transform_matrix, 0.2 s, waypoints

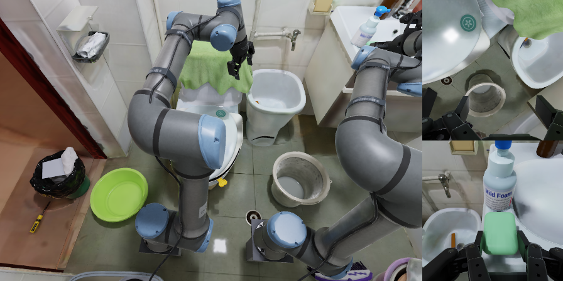R 638 -587 887, 80 2 -60, 2 -100 0, 48. L 603 -79 769, 7 -30 -95, 79 -57 24, 87. Camera -179 28 1376, 56 2 -83, 6 -100 2
right matrix: 0.599 0.024 0.801 0.638 0.018 -1.000 0.016 -0.587 0.801 0.005 -0.599 0.887; gripper: 0.048
left matrix: 0.614 0.786 0.071 0.603 0.766 -0.572 -0.295 -0.079 -0.191 0.236 -0.953 0.769; gripper: 0.087

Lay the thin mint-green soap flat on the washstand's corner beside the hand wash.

right matrix: 0.593 -0.002 0.805 0.641 -0.001 -1.000 -0.002 -0.599 0.805 0.000 -0.593 0.864; gripper: 0.008
left matrix: 0.614 0.786 0.071 0.602 0.765 -0.572 -0.295 -0.079 -0.192 0.236 -0.953 0.769; gripper: 0.088
